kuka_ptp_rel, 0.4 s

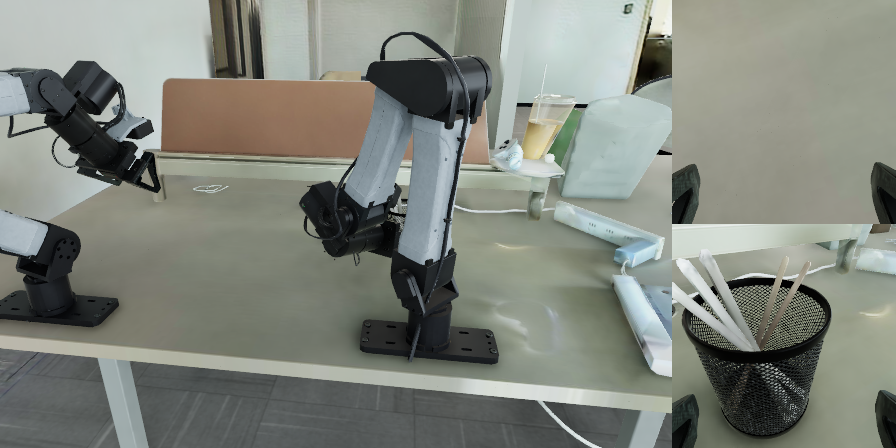R joints 50 86 17 12 73 53, 261 -250 70, 83 -50 -24, -50 -86 4, 98. L joints -18 40 43 -56 0 0, 198 248 168, 58 -18 -79, -30 -96 0, 98. Camera -596 -260 454, 91 14 -40, 15 -99 0

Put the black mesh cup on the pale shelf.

R: PTP_REL {A1 -11.51, A2 9.72, A3 -0.93, A4 26.42, A5 -9.10, A6 -17.66}
R: GRIP(97.9)
L: GRIP(98.2)
